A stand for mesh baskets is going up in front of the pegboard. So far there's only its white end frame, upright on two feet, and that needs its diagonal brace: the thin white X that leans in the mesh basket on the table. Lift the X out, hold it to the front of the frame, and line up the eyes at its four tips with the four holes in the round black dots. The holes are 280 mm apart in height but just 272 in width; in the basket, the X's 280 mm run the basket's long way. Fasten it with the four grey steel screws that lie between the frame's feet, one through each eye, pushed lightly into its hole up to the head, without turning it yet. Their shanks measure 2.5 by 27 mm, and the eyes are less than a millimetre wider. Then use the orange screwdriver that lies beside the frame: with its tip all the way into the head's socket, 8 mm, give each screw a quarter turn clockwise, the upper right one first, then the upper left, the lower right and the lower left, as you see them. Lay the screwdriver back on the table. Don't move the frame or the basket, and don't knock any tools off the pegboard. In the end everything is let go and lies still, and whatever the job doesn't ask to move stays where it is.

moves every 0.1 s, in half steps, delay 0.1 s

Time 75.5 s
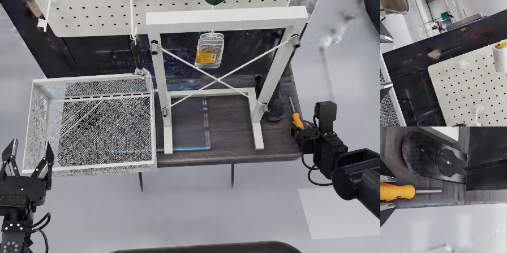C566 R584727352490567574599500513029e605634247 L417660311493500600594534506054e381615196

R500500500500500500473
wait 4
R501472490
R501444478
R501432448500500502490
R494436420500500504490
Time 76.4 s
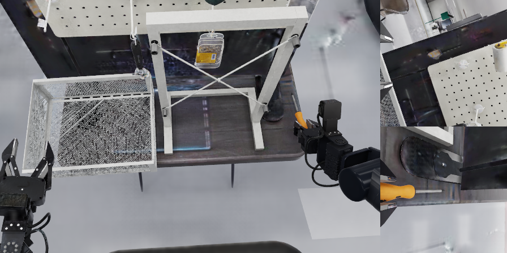C566 R584717347491567574599500512029e613627242 L417660311493500600594534506054e381615196

R493442403500498504490
R492442401500498506490
R489432411
R484422421500500504490
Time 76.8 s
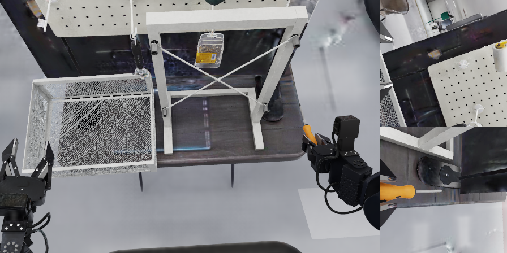C566 R584706331489566574599503512029e625616233 L417660311493500600594534506054e381615196

R477408443500500508490
R475404455500500508490
R474394472502500506490
R471394476500500506490
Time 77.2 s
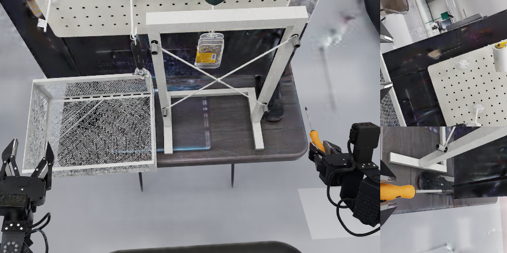C566 R580687320487566574599508511029e633598228 L417660311493500600594534506054e381615196

R471390482502500508490
R469390484504500508490
R467390486502500506490
R463392488502500506490
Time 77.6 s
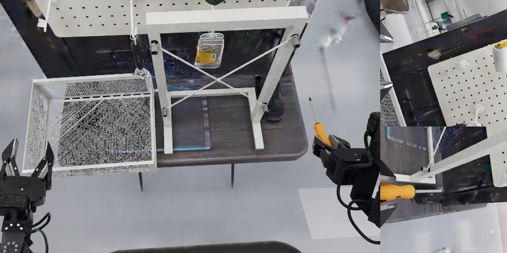C566 R574666315484565574599514510029e635580227 L417660311493500600594534506054e381615196

R456390492503502510490e490414499
R450394491503502516490e486418497
R442402491503502516490
R440402495503502516490
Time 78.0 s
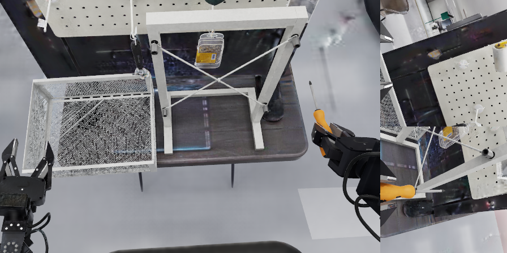C566 R565644313480563575597523507029e633565226 L417660311493500600594534506054e381615196

R440404507503502516490
R443406519505502516490
R463442520505500510490
R485478515
